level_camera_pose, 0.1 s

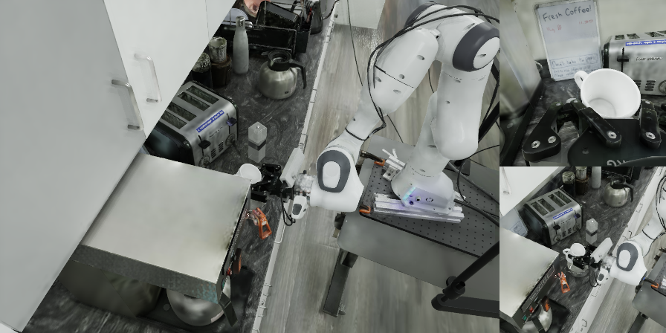R -11 835 653, -92 18 35, 37 14 92, 70. Camera 989, 1 77 64, 100 -1 0
R497709413408518535537514592070

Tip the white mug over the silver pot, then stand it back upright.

R495704421412531537539499592030
